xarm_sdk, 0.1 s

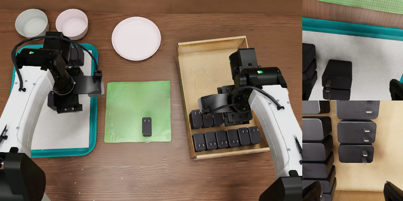R 339 -230 133, -1 -1 -100, 99 13 -1, 67. L 377 233 135, 0 1 -100, -99 -13 0, 83. Camera 149 2 877, 28 0 -96, 1 -100 1
right.set_servo_cartesian([338.8, -230.4, 133.2, -179.3, 0.5, 97.4])
right.set_gripper_position(615)
left.set_servo_cartesian([377.2, 232.7, 134.7, -179.9, 0.6, -82.5])
left.set_gripper_position(756)

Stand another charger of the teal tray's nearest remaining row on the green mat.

right.set_servo_cartesian([338.8, -230.2, 133.3, -179.4, 0.5, 97.4])
right.set_gripper_position(614)
left.set_servo_cartesian([394.1, 291.8, 126.7, -180.2, 0.8, -86.4])
left.set_gripper_position(764)
